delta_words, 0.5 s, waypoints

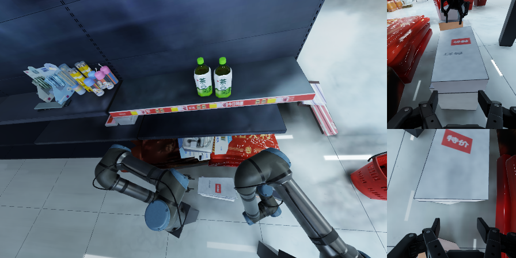R 149 1237 183, -36 91 21, -8 -26 96, 70. L -241 1242 215, 82 57 -2, -8 9 -99, 73. Camera 1493, -16 84 52, 98 19 0

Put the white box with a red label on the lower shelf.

R left 9 down 21 tipaway 0 close 10 L right 4 down 21 near 3 tipaway 0 close 14
